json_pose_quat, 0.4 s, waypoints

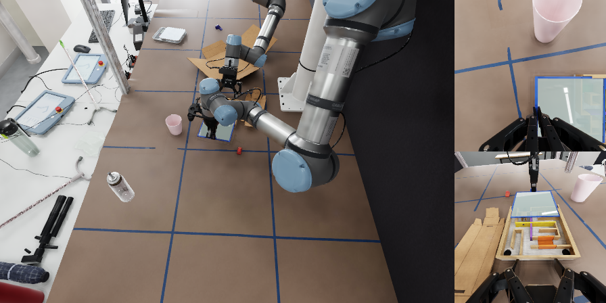R 414 62 13, 11 58 -81, 98 -18 0, 79. L 470 346 43, 0 -1 -100, -19 -98 1, 7. Camera 372 1111 1020, 2 -57 -82, -100 -3 -1
{"right": {"position": [0.414, 0.062, 0.013], "rotation": [0.198, -0.731, -0.608, -0.239], "gripper": 0.079}, "left": {"position": [0.470, 0.346, 0.043], "rotation": [0.003, 0.996, -0.095, 0.002], "gripper": 0.007}}

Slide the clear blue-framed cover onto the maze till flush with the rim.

{"right": {"rotation": [0.198, -0.732, -0.607, -0.239], "gripper": 0.080}, "left": {"position": [0.463, 0.313, 0.043], "rotation": [0.002, 0.995, -0.095, 0.002], "gripper": 0.000}}
